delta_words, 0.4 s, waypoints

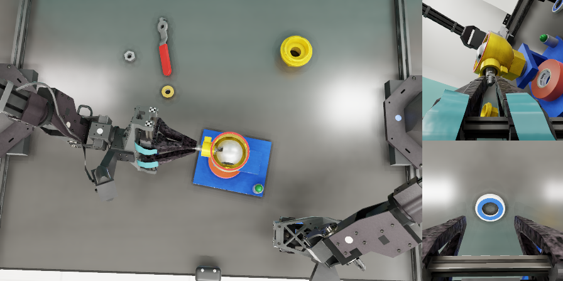R 198 768 -48, 1 100 1, -100 1 5, 61. L -30 676 109, 99 1 -15, -7 90 -42, 11. Camera 811, 1 98 18, 100 -1 0

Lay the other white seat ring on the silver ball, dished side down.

R down 17 away 1 tipaway 0 open 1 L right 0 tipaway 0 close 11
